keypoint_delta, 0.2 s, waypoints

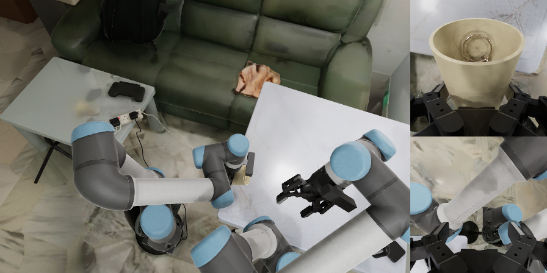R 239 863 242, -57 76 -30, -82 -50 29, 85. L 99 1240 487, -6 100 1, -17 0 -98, 79. Camera 1645, 0 88 47, 100 0 0

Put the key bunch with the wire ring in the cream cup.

R495496500515507503502504490 L500500500505500530495500469
